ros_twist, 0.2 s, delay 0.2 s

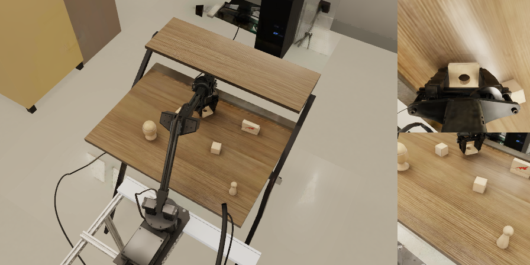R 436 98 29, 0 6 -100, -86 51 3, 43. Camera -331 -321 1102, 50 29 -81, 50 -86 0

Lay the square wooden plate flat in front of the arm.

twist: {linear: {x: -0.120, y: -0.046, z: 0.023}, angular: {x: -0.01, y: 0.01, z: -0.12}}
gripper: {position: 0.031}
